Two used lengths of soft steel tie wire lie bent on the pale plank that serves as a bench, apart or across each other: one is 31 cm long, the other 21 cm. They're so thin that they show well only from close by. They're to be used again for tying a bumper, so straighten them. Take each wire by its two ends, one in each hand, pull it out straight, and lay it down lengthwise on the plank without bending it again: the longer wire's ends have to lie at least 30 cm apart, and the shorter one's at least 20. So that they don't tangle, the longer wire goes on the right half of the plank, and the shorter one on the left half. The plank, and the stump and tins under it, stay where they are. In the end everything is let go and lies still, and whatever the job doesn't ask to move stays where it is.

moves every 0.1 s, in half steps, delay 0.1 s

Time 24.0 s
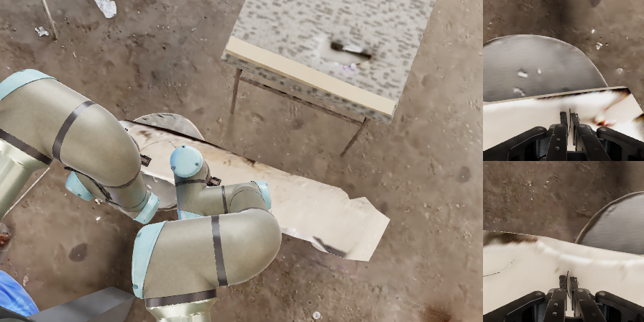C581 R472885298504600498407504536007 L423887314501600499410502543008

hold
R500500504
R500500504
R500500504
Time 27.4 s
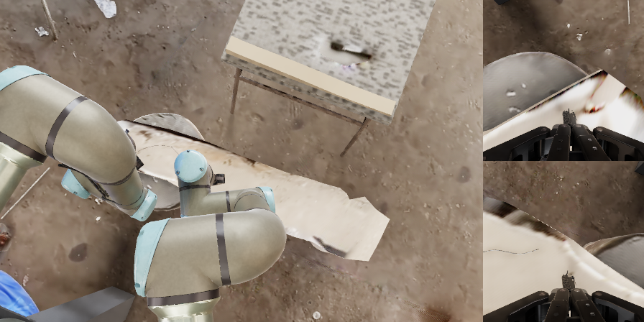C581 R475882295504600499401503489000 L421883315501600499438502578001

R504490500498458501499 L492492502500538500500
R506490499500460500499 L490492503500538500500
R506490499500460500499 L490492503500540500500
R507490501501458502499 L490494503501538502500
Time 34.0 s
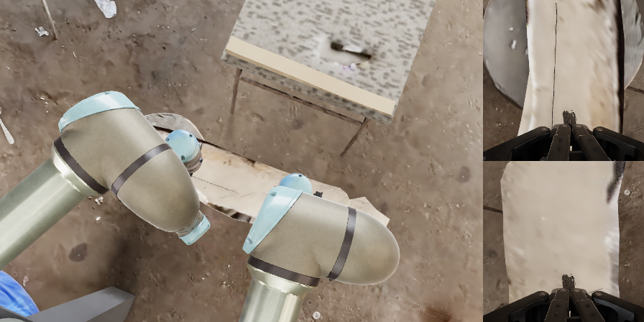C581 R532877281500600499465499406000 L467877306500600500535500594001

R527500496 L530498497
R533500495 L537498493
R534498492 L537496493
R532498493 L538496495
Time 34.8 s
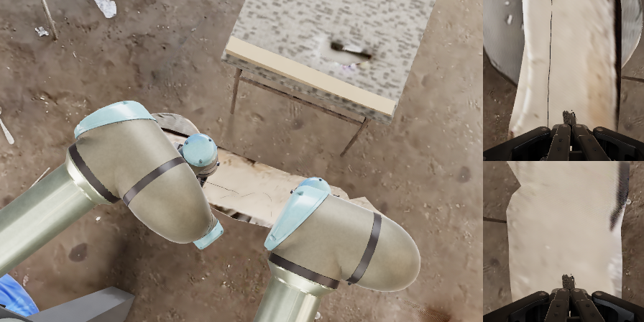C581 R543876279500600499465499406000 L478877303500600500535500594001

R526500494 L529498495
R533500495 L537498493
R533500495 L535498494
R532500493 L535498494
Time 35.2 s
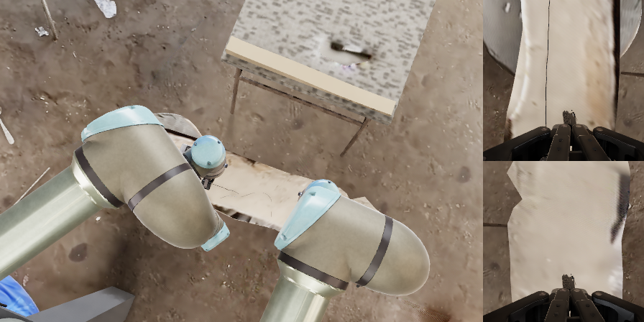C581 R548876278500600499465499406000 L482877302500600500535500594001

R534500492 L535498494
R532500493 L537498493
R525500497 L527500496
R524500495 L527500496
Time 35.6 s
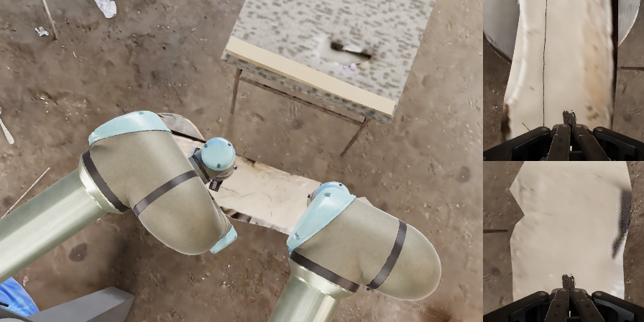C581 R553876277500600499465499406000 L488877301500600500535500594001

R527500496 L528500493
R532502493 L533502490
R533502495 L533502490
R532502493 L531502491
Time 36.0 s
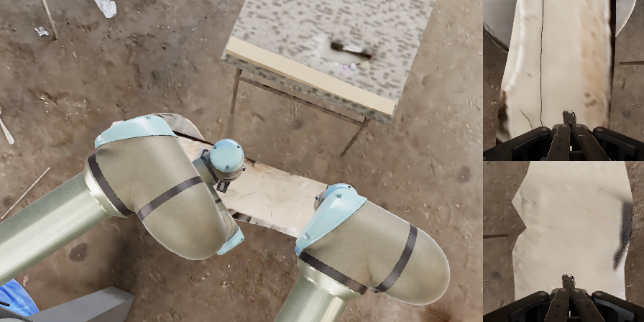C581 R558876276500600499465499406000 L493877300500600500535500594001

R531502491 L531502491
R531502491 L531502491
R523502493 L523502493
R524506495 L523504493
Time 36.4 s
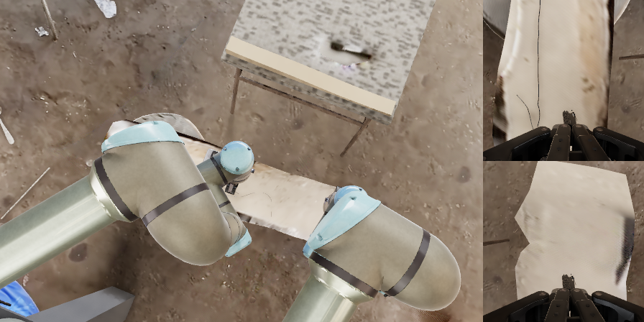C581 R565876274500600499465500406000 L499877299500600500535500594001

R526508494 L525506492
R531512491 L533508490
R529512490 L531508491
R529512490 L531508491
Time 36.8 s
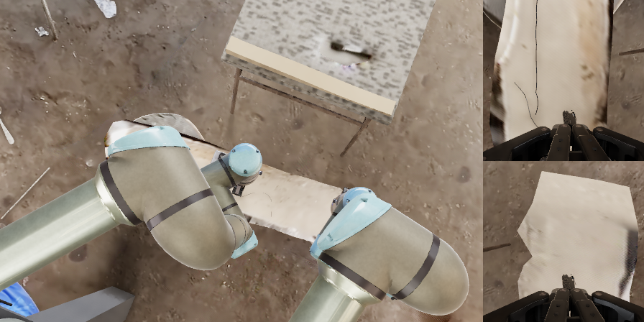C581 R569877274501600499465500406000 L504878298500600500535500594001

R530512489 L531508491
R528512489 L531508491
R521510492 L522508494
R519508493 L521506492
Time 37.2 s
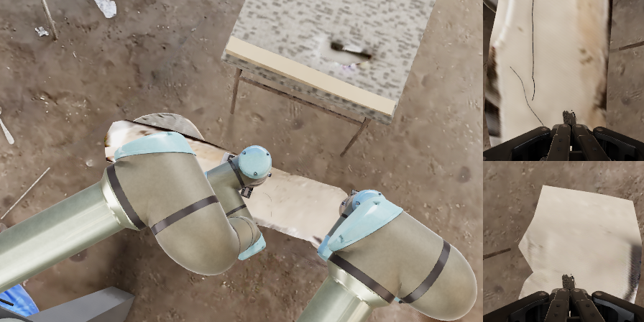C581 R575879272501600499465500406000 L510879297500600500535500594001

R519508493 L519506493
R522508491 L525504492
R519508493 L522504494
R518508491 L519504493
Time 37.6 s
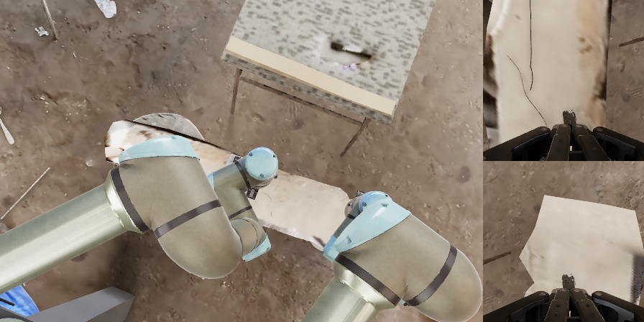C581 R578879272501600499465500406000 L513879296500600500535500594001

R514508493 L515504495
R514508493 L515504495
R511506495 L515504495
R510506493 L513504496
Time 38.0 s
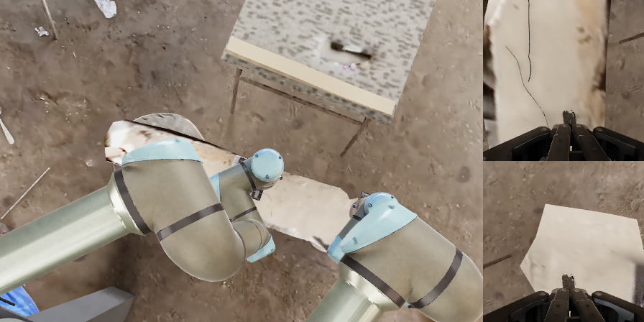C581 R581880271501600499465500406000 L516880295500600500535500594001

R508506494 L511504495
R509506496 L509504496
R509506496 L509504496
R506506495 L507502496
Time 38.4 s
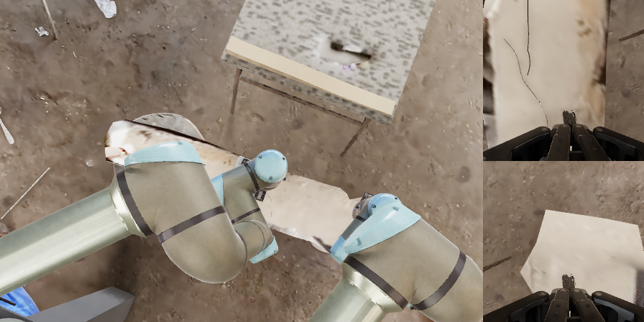C581 R583880271501600499465500406000 L518880295500600500535500594001

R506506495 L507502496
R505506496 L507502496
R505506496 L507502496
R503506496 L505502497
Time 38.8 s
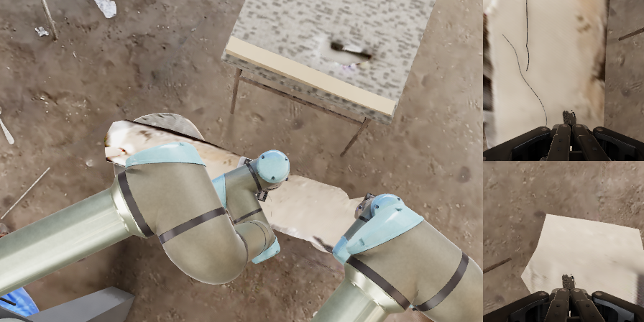C581 R585880270501600499465500406000 L519880294500600500535500594001

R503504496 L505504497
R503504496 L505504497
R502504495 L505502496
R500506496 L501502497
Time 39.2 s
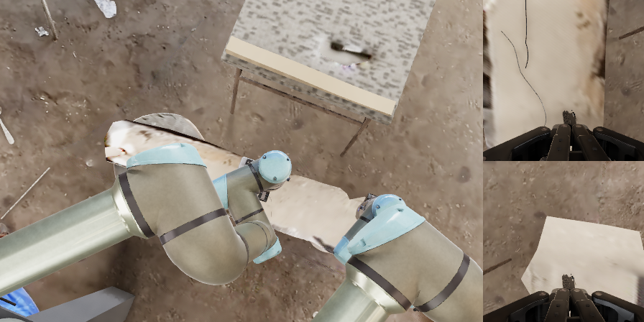C581 R585881270501600499465500406000 L520881294500600500535500594001

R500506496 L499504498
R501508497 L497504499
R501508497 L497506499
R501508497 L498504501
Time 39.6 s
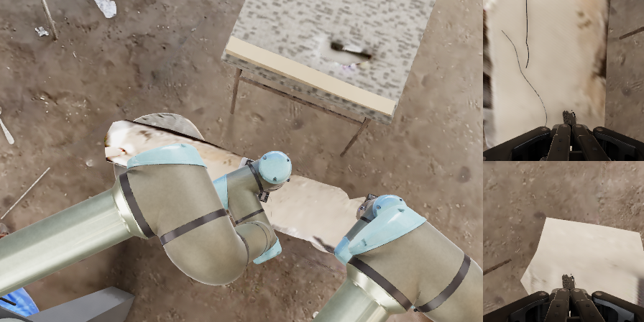C581 R586881270501600499465500406000 L520881294500600500535500594001

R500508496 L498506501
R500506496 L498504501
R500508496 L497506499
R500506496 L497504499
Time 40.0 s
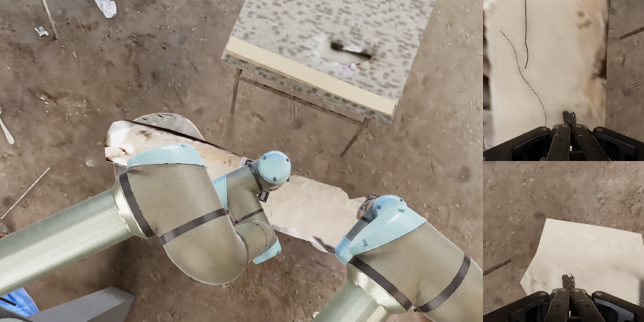C581 R586882270501600499465500406000 L520882294500600500535500594001

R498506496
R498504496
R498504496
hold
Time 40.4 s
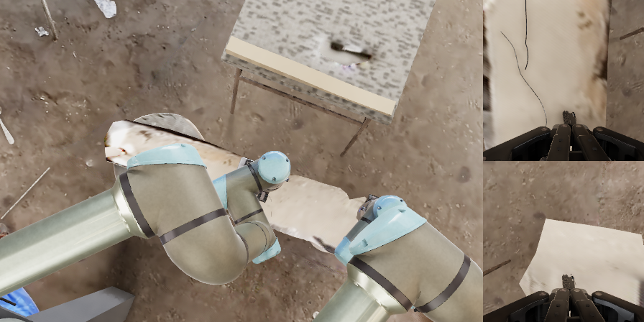C581 R586882269500600499465500406000 L520882294500600500535500594001

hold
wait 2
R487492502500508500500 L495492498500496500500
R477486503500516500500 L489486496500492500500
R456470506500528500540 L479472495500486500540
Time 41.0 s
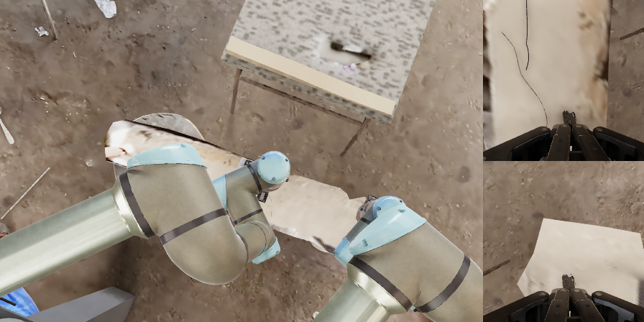C581 R585882269500600499463499407000 L519882294500600500534500594001

R449462510500536500540 L478462495499484498540
R438456510500542500540 L474456493499482498540
R438456510500542500540 L473454491499482498540
R438456510500540500540 L473454491499480498540
